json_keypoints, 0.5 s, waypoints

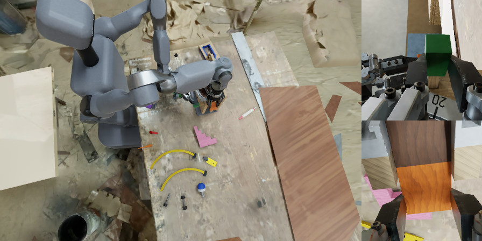R 603 -196 187, 4 -26 -97, 99 16 0, 41. L 506 -165 172, 64 -77 0, 0 0 -100, 20. Camera 379 -507 1088, 3 26 -96, 100 -8 1
{"right": {"points": [599.1, -165.8, 303.1, 573.1, -201.2, 187.3, 633.7, -191.7, 187.0]}, "left": {"points": [429.1, -72.0, 172.1, 505.6, -164.4, 151.9, 505.5, -164.6, 191.7]}}

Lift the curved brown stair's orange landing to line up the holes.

{"right": {"points": [599.2, -165.8, 303.1, 593.5, -198.0, 187.2, 613.3, -194.9, 187.1]}, "left": {"points": [443.0, -69.4, 172.8, 520.0, -161.4, 163.0, 519.9, -161.5, 183.0]}}
